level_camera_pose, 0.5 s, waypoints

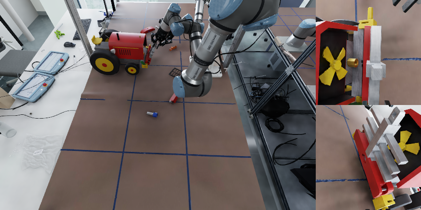R 18 858 1247, -79 46 -41, -60 -71 37, 26. L -21 762 1058, -40 91 7, 91 40 -7, 28. Camera 1009, 0 83 56, 100 0 0
R504715562421546459440429537026 L495691515460591507591540493028

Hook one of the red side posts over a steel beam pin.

R476720593460592498408460500026 L514679485459579545589524539028
